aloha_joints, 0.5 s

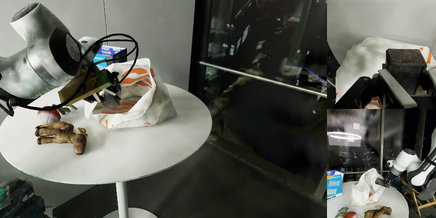R joints -19 -24 19 -165 -37 181 3, 473 25 175, 61 -12 -79, -42 79 -44, 47. Camera -59 -393 481, 82 35 -45, 41 -91 3
[-0.330, -0.421, 0.326, -2.877, -0.644, 3.152, 0.057, 0.54]

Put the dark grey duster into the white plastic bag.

[-0.540, -0.140, 0.477, -2.625, -0.904, 3.139, -0.204, 0.08]
